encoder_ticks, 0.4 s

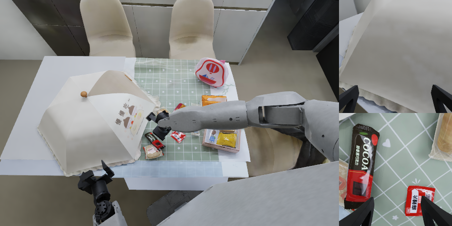R joints -29 -36 72 86 -92 -46 -49, 455 -111 97, 14 1 -99, 33 -94 4, 57. L joints -27 5 1 -97 6 0 -1, 449 260 170, 94 2 -34, 2 -100 0, 89. Torso joints -42. Base. Head -32 64. Camera 181 20 964, 37 -23 -90, -53 -85 0
1722,1640,2870,3032,998,1529,1496,57,1742,2106,2055,947,2111,2048,2033,89,-42,0,0,2048,1688,2779

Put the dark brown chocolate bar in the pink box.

1691,1692,2904,2985,912,1602,1446,58,1742,2106,2055,947,2111,2048,2033,89,-42,0,0,2048,1689,2780
